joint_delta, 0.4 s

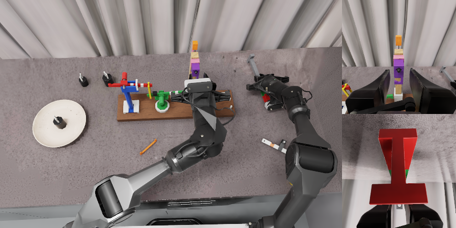R joints -12 115 -84 61 24 105, 555 -356 51, 78 15 -60, -20 98 -2, 14. L joints -61 119 -125 70 67 -74, 408 -80 266, 97 1 -26, 1 -100 0, 33. Camera 2 9 852, 45 -1 -89, -3 -100 0

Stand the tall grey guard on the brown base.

R508489498467507498486 L517489498445483546542
